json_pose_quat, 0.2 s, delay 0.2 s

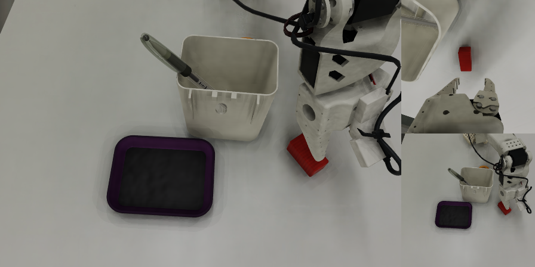R 297 82 56, 28 7 -96, -46 88 -7, 38. Camera 434 -44 384, -42 0 -91, 3 100 -2
{"arm": {"position": [0.297, 0.082, 0.056], "rotation": [0.144, -0.241, 0.960, 0.002], "gripper": 0.038}}

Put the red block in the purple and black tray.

{"arm": {"position": [0.300, 0.072, 0.052], "rotation": [0.137, -0.262, 0.955, -0.005]}}
